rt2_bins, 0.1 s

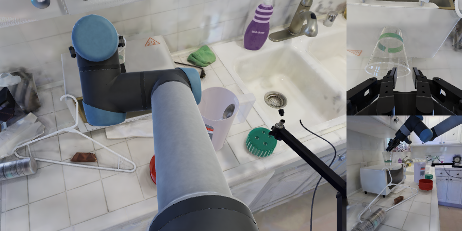R 747 1 336, 74 0 -67, 0 100 0, 28. Camera 150 3 812, 54 -20 -81, -34 -94 0

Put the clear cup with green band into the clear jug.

0 132 129 124 128 128 128 170
